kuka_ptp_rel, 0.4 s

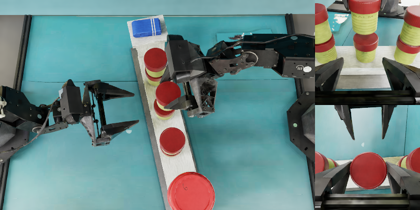R joints -10 -6 24 26 35 -38, 36 -18 219, -11 66 -74, 99 17 0, 54. L joints -6 -2 62 -22 -50 11, 19 71 156, 20 -95 -22, -98 -21 1, 63. Camera -166 1 797, 29 1 -96, 0 -100 -1

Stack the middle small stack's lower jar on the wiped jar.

R: PTP_REL {A1 -0.03, A2 0.22, A3 0.34, A4 0.39, A5 -0.46, A6 -0.48}
R: GRIP(40.0)
L: PTP_REL {A1 -0.64, A2 -2.99, A3 0.59, A4 -1.76, A5 2.06, A6 1.78}
L: GRIP(64.6)
